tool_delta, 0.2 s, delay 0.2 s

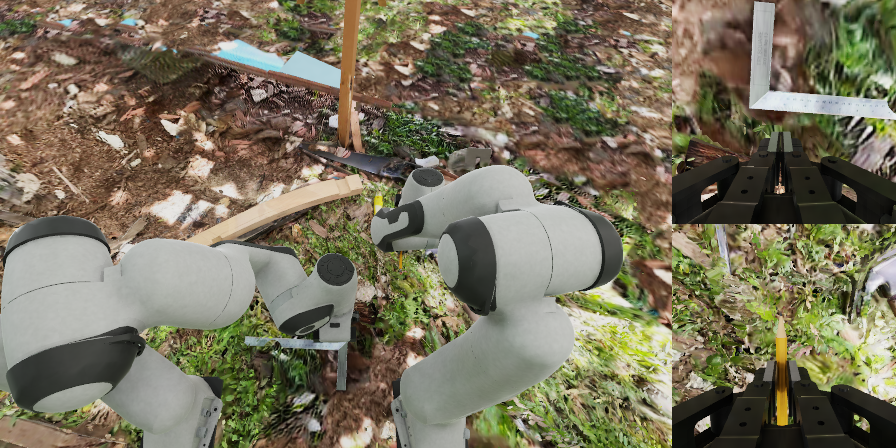R 217 1000 569, -1 100 1, 99 1 -11, 7. L 16 977 329, 0 100 1, -100 0 -3, 2. Camera 1140, 2 84 55, 100 -2 0

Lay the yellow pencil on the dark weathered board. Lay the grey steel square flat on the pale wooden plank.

R504495500500500502493 L508494516500500502540
